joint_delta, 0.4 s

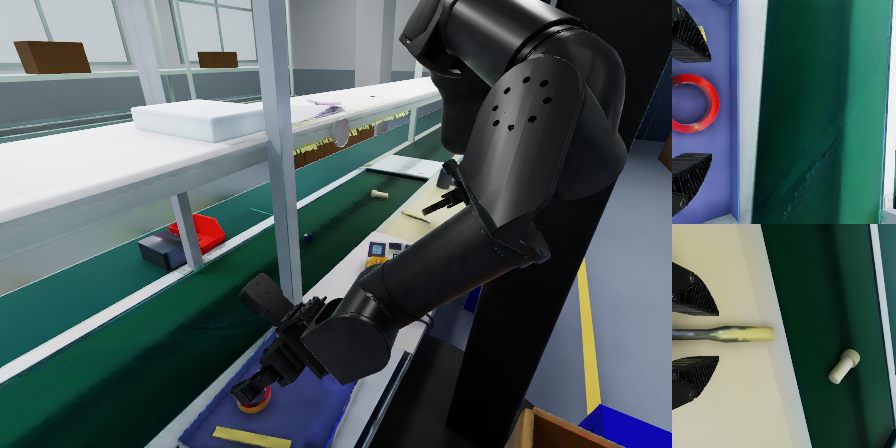R joints 56 -25 4 -99 -35 -15 -18, 147 -390 55, 71 -23 -66, -31 -95 0, 36. L joints 57 43 13 -94 48 -1 -3, 192 519 73, 67 6 -74, 9 -100 1, 80. Camera -151 784 595, 47 -76 -46, -85 -53 0

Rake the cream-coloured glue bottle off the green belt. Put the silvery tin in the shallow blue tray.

R432514458424406629386522 L613498533258507607646499
